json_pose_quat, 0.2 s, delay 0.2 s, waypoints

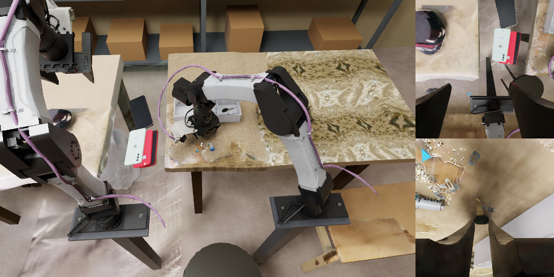R 298 -16 12, 2 -1 -100, 86 51 1, 20. L 278 349 304, 47 2 -88, 2 -100 -1, 87. Camera -240 40 777, 55 -4 -83, -6 -100 1
{"right": {"position": [0.298, -0.016, 0.012], "rotation": [0.011, 0.494, 0.869, -0.001], "gripper": 0.020}, "left": {"position": [0.278, 0.349, 0.304], "rotation": [0.007, -0.970, -0.008, -0.244], "gripper": 0.087}}

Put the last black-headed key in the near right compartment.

{"right": {"position": [0.302, -0.008, 0.045], "rotation": [0.003, 0.494, 0.870, 0.004], "gripper": 0.013}}
